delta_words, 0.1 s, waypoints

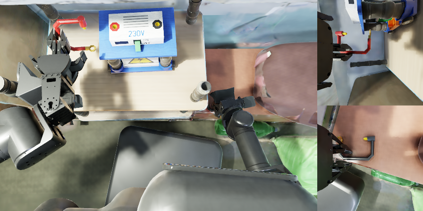R 294 1033 141, -4 100 4, 21 5 -98, 31. L -268 510 272, -15 18 97, -99 -10 -13, 11. Camera 730, 0 99 16, 100 0 0

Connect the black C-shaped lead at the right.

R left 2 away 2 tipaway 0 open 1 L right 6 down 4 away 14 tipaway 7 cw 4 tipright 2 close 11
